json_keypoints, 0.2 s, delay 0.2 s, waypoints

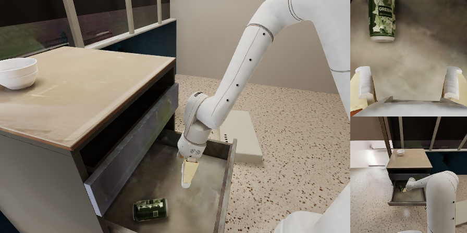R 569 -1 -312, 26 13 -96, 42 -91 -1, 120. Camera 444 463 242, 25 -80 -55, -95 -30 0
{"arm": {"points": [537.1, -16.5, -197.7, 539.2, 62.5, -312.1, 598.3, -64.9, -312.8]}}

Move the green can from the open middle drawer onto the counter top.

{"arm": {"points": [570.0, 46.3, -217.6, 571.8, 124.9, -332.1, 630.9, -1.8, -332.8]}}
